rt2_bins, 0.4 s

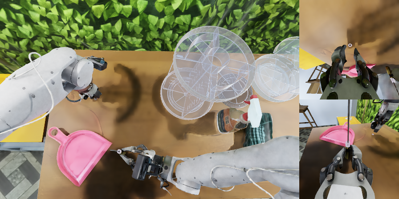R 298 57 60, 31 94 -16, 95 -30 6, 14. L 518 183 37, 0 -1 -100, -42 -91 1, 21. Camera 299 7 720, 29 -7 -96, -1 -100 7

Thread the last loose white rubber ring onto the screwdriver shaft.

0 128 128 128 128 128 128 255 127 128 111 128 128 128 211
